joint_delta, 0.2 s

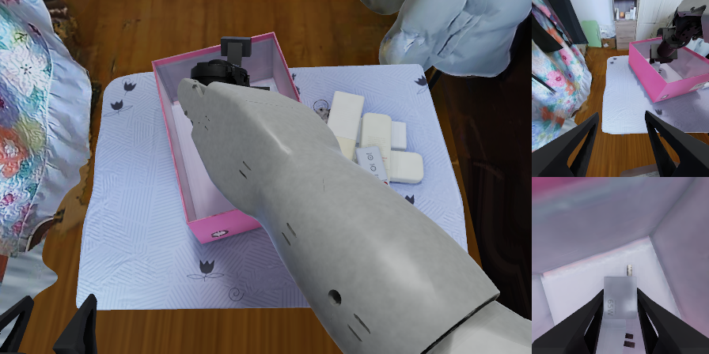R joints -22 3 27 51 -45 -32 -42, 670 -29 27, 47 -11 -88, -22 -98 0, 45. L joints -33 31 -18 -114 24 9 -19, 378 196 150, 87 -14 -47, -15 -99 0, 68. Torso joints -172. Base. Camera 320 -25 551, 39 -5 -92, -16 -99 -1

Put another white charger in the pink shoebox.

R500499500500500501502515 L500500500500500500500502 B500500500
